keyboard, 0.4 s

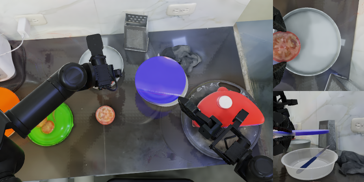R 156 889 247, -68 11 72, 7 99 -8, 9. L -120 942 357, -6 95 31, 98 -1 22, 67. Camera 1022, 0 95 30, 100 0 0

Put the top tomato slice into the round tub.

R> x9 L> d1 f6 w79 i2 e16 x2
